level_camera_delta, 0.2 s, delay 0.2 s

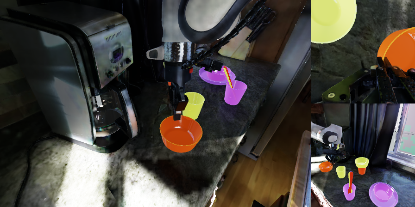R 71 343 389, 4 97 -24, 14 -25 -96, 4. Camera 422, 1 61 80, 100 -2 0

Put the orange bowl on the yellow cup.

R502474502500504500496
